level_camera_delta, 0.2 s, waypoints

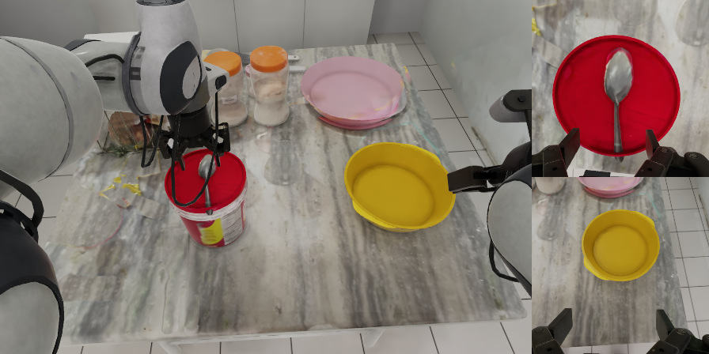R 327 466 348, 2 88 47, 100 -2 -2, 88. L -163 580 513, -1 100 0, 99 1 13, 72. Camera 861, -3 78 63, 100 4 0

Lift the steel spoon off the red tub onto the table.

L500519499500501500499
